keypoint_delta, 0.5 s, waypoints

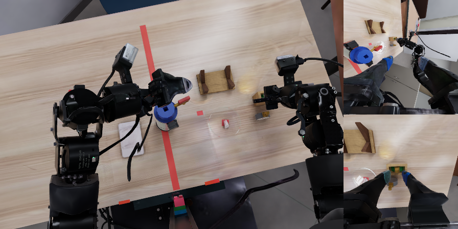R 285 702 212, -5 94 33, 99 0 17, 27. L 17 497 158, 82 47 32, 49 -87 1, 62. Camera 779, 1 98 21, 100 -1 0

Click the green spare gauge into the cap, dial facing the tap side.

R500510503506500500493500497 L500500500502496500498504500
